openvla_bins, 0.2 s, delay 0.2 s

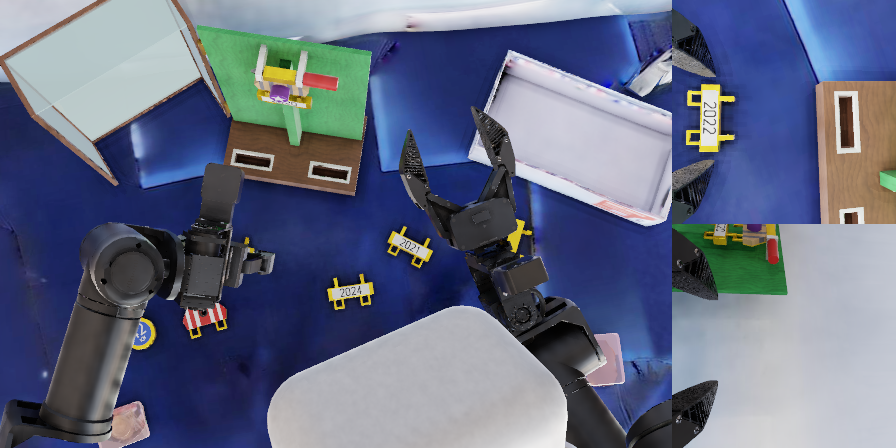R 129 -131 921, -34 -93 -9, 93 -35 7, 80. L -159 39 1137, 3 -7 100, 98 20 -1, 82. Camera 1132, 0 -19 -98

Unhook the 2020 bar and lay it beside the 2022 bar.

128 128 128 128 128 128 224 131 114 105 147 130 129 227
